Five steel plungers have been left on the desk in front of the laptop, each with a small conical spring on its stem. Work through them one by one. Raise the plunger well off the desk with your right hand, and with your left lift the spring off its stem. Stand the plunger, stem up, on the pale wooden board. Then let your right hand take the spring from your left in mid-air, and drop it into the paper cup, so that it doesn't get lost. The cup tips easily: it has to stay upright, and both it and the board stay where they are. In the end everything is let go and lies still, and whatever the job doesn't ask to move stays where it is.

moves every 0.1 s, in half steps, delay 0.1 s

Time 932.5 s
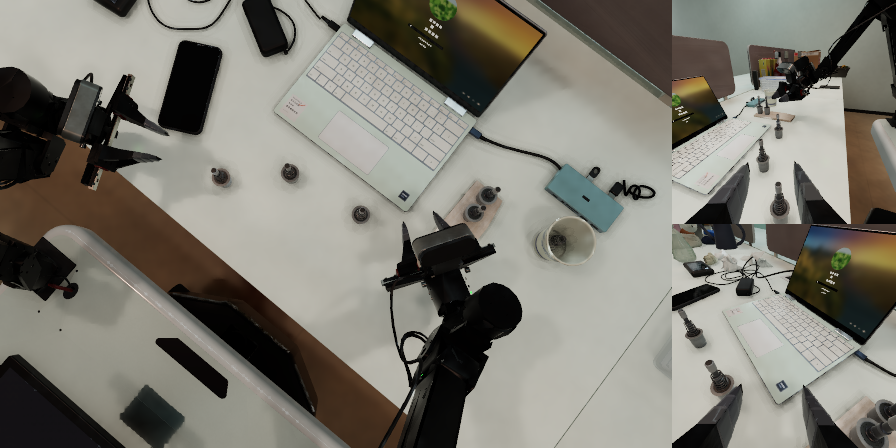C583 R528697279469531590595503532047 L437680301595499470470504405034

R431498512
R431498512
R430498511
R432496509501504502500
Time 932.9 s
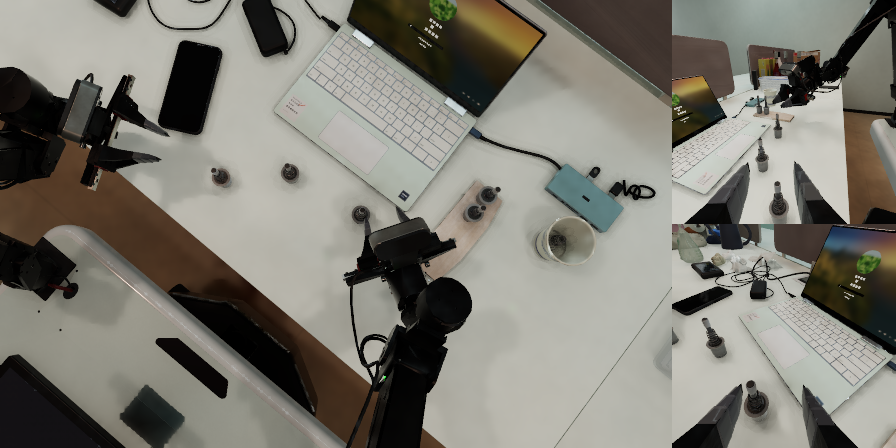C583 R514697281469531590595503532047 L437680301595499469469504405034

R432496509
R430496511
R430496511
R432498509
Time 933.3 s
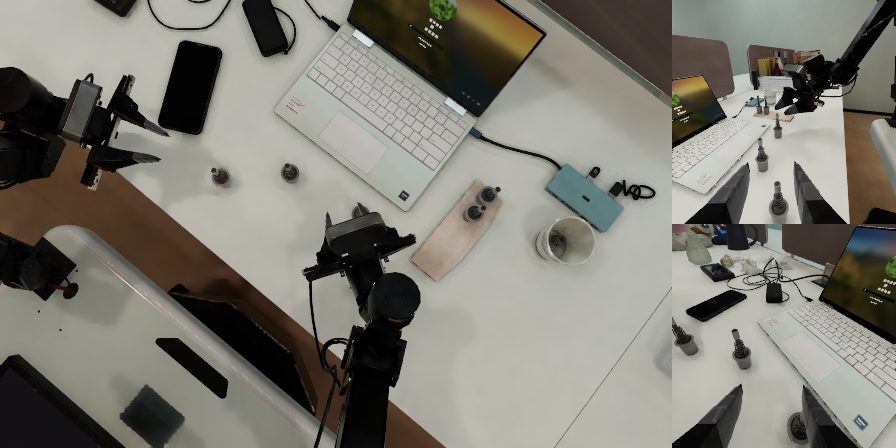C583 R499697283469531590595503532047 L437680301595499469469504405034

R432500509
R432498509
R433498511
R433500511
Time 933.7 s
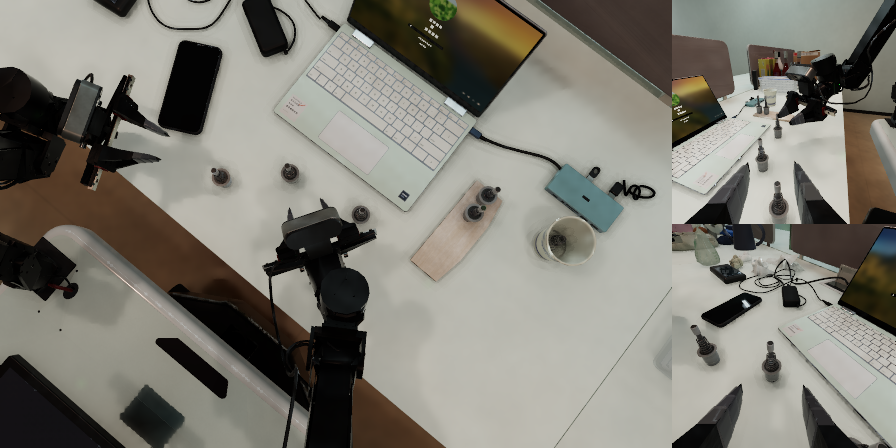C583 R485697284469531590595503532047 L437680301595499469469504405034

R433502511
R431504512498504501500
R431502512
R437504510
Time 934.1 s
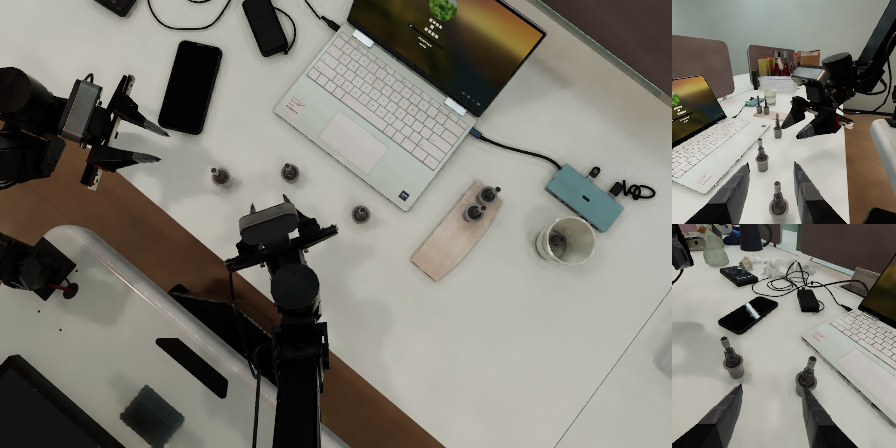C583 R472697286469531590595502532047 L437680301595499469469504405034

R462508506
R472506506
R470504507
R469502506
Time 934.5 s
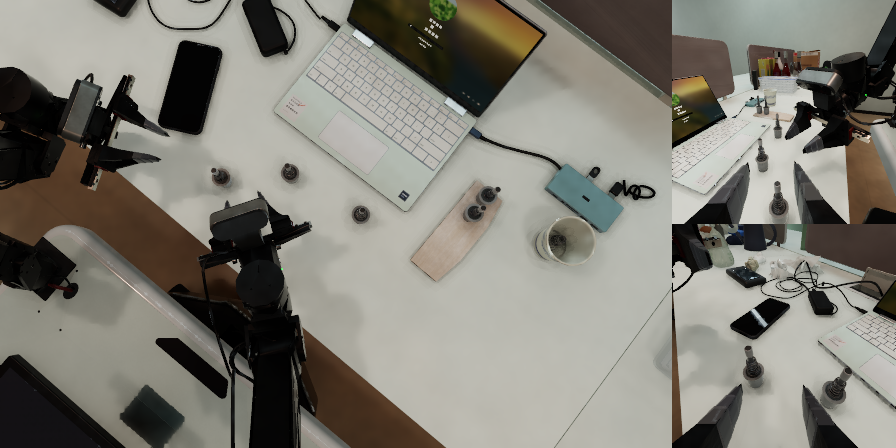C583 R461697287469532590595503531047 L437680301595499469469504405034

R474504505
R482504506
R486504505
R488504504
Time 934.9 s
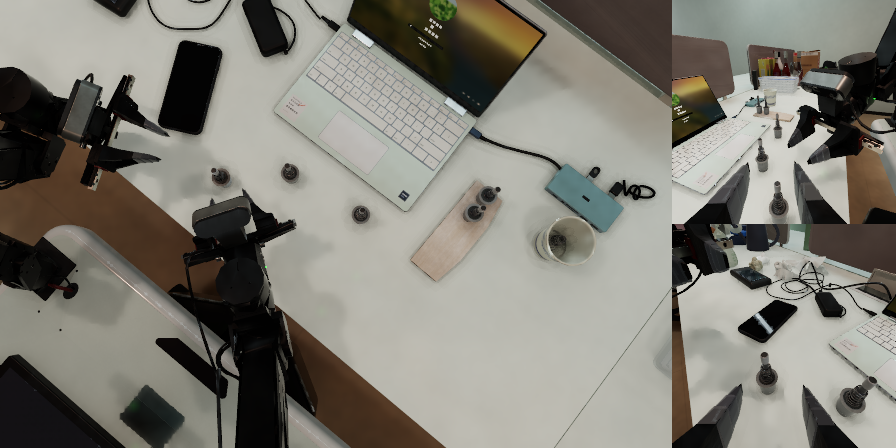C583 R456698288469532590595503531047 L437680301595499469469504405034

R487504503
R487504503
R488502504
R495504504
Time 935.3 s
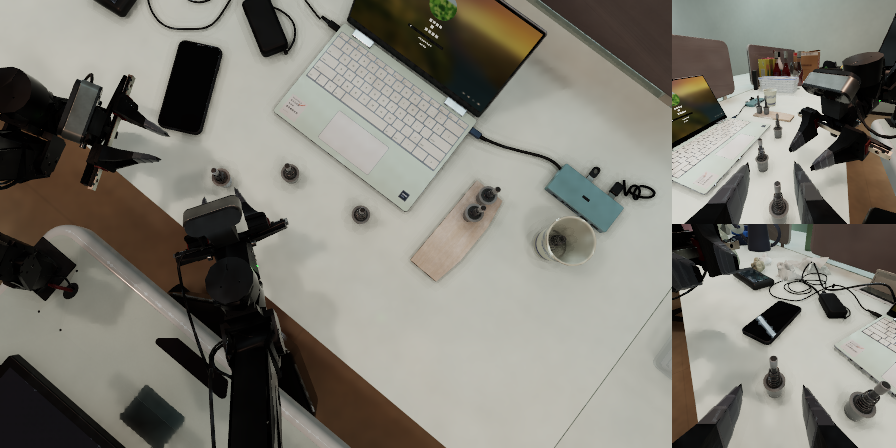C583 R453698288469532590595502531047 L437680301595499469469504405034

hold
R504504502
hold
hold
hold
